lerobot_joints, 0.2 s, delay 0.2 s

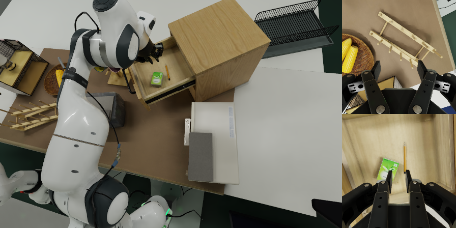R joints 44 18 -49 -77 11 104 -25, 679 -330 349, 26 -5 -97, 37 -92 14, 26. L joints -41 -36 39 -120 22 90 113, 398 504 302, 0 -1 -100, -88 47 0, 70. Camera 255 -583 921, 30 20 -93, 20 -97 -15
{"right_j1.pos": 43.7, "right_j2.pos": 17.6, "right_j3.pos": -48.5, "right_j4.pos": -77.5, "right_j5.pos": 11.3, "right_j6.pos": 103.5, "right_j7.pos": -24.9, "right_grip.pos": 30, "left_j1.pos": -41.1, "left_j2.pos": -35.8, "left_j3.pos": 39.2, "left_j4.pos": -119.7, "left_j5.pos": 21.6, "left_j6.pos": 89.7, "left_j7.pos": 113.2, "left_grip.pos": 80}

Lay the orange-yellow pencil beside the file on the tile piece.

{"right_j1.pos": 26.6, "right_j2.pos": 33.5, "right_j3.pos": -43.0, "right_j4.pos": -58.7, "right_j5.pos": 24.2, "right_j6.pos": 92.5, "right_j7.pos": -31.2, "right_grip.pos": 29, "left_j1.pos": -41.1, "left_j2.pos": -35.8, "left_j3.pos": 39.2, "left_j4.pos": -119.7, "left_j5.pos": 21.6, "left_j6.pos": 89.7, "left_j7.pos": 113.2, "left_grip.pos": 80}
